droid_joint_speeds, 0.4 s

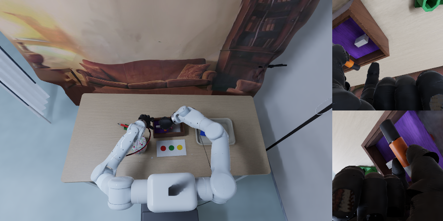R joints -7 -78 -35 -50 -81 -19 -48, 530 13 92, 14 -5 -99, 10 -99 6, 17, tips 11 -134 187, 8 -161 188, -5 -135 119, 4 -134 105, 26 -135 103. L joints 64 -54 -54 -103 55 13 -48, 498 117 149, -12 -50 -86, 99 3 -15, 51, tips 4 122 197, 11 186 195, -2 143 106, 14 142 90, 39 133 86. Camera -103 27 1410, 50 -2 -87, -4 -100 0

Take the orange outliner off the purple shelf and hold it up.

[0.00, 0.01, 0.00, -0.02, 0.01, 0.00, 0.01, 0.92, 0.000, 0.000, 0.000, 0.000, 0.000, 0.000, 0.000, 0.000, 0.000, 0.000, 0.000, 0.000, 0.000, 0.000, 0.000, 0.00, 0.00, 0.00, 0.00, 0.00, 0.00, 0.00, 0.48, 0.000, 0.000, 0.000, 0.000, 0.000, 0.000, 0.000, 0.000, 0.000, 0.000, 0.000, 0.000, 0.000, 0.000, 0.000]
